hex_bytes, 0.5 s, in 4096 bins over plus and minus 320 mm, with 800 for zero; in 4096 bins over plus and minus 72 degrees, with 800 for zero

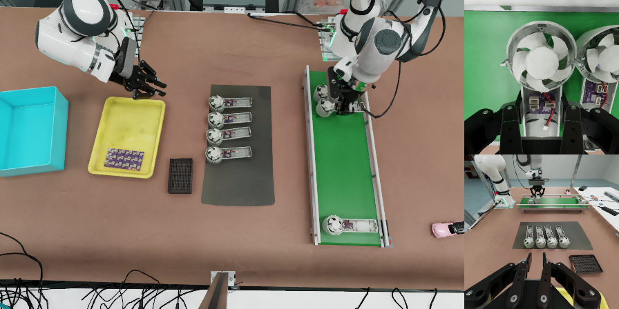R -228 802 502, 75 66 -3, -3 0 -100, 29. L 414 933 508, 0 100 -1, 2 1 100, 43. Camera 1039, 1 95 32, 100 -1 0

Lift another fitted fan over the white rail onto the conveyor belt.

800800800800800800ABC7FF8018007FA7FD800F89
